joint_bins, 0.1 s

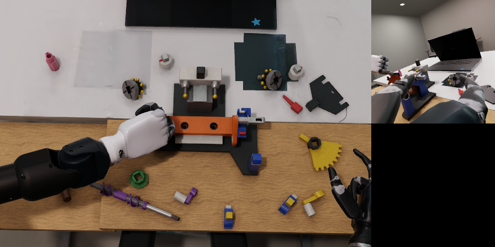R joints -2 -11 -15 -20 11 27 2, 423 -287 145, 74 65 18, 67 -70 -24, 65, tips 11 82 166, 13 162 178, -5 101 117, -19 108 113, -38 117 111. L joints -60 47 -77 -9 73 0 -11, 496 97 102, 71 9 -70, 10 -99 -3, 48, tips 9 96 159, 11 165 162, 26 113 111, 34 109 111, 57 108 108. Camera 119 -9 1117, 35 3 -94, 10 -100 0

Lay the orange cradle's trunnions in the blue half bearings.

128 128 128 128 128 128 128 255 128 128 128 128 128 128 128 128 128 128 128 128 128 128 128 129 128 127 129 129 128 128 120 128 128 128 128 128 128 128 128 128 128 128 128 128 128 128
